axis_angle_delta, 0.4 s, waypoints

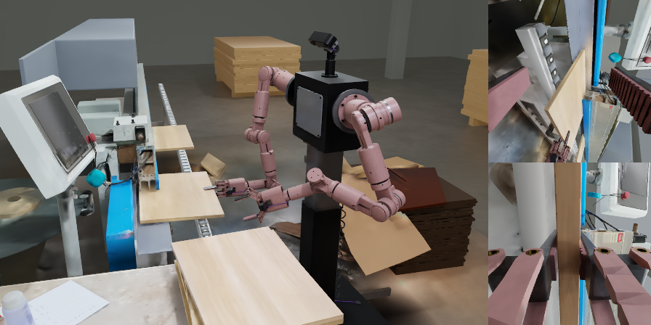R 405 -307 30, 100 2 3, -3 0 100, 15. L 397 140 132, 82 -44 -37, 33 -17 93, 80. Camera 935 1679 923, -32 -88 -34, -94 34 0

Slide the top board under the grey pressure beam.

right position: -1.6 -15.5 0.0; rotation: 0.34 0.89 0.29 0.2; gripper: 0.0
left rotation: -0.79 0.62 -0.07 0.1; gripper: 8.1
